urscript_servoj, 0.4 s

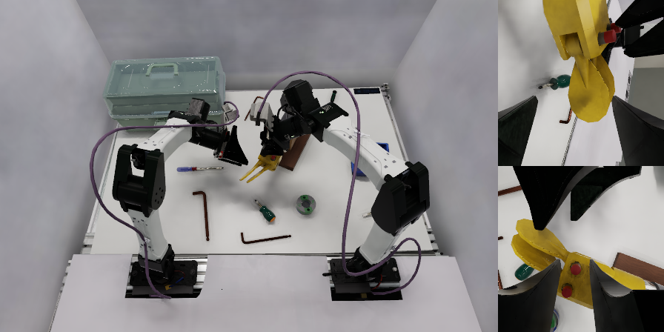R joints 31 99 91 -43 -40 -38, 318 -4 216, 8 79 -61, 99 -11 -2, 31. L joints -15 110 81 -46 67 9, 307 62 159, -14 -92 -38, -47 -28 84, 81. Camera -167 25 946, 50 2 -87, -1 -100 -2
servoj([0.5379, 1.7343, 1.5868, -0.7589, -0.6961, -0.6558]) # right
rq_move(159) # right
servoj([-0.2680, 1.9167, 1.4163, -0.8002, 1.1739, 0.1489]) # left
rq_move(0) # left

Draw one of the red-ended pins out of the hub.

servoj([0.5372, 1.7344, 1.5868, -0.7580, -0.6982, -0.6564]) # right
rq_move(162) # right
servoj([-0.2627, 1.9234, 1.3708, -0.9493, 1.2323, 0.1409]) # left
rq_move(1) # left
